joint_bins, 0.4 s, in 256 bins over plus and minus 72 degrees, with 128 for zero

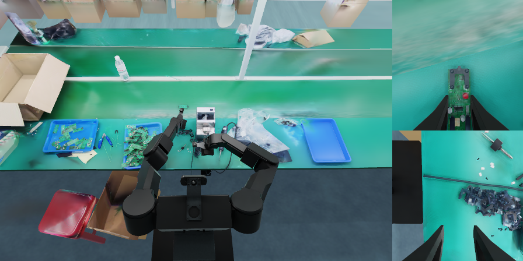R joints -53 31 70 -88 -58 38 68, 406 -66 99, 0 34 -94, 100 1 0, 35. L joints 58 1 -55 22 47 3 -42, 671 85 14, 47 -12 -87, -27 -96 -1, 25. Camera -109 6 1281, 49 -2 -87, -1 -100 2

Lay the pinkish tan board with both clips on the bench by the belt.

128 128 128 128 128 128 128 93 129 130 128 123 128 125 131 45
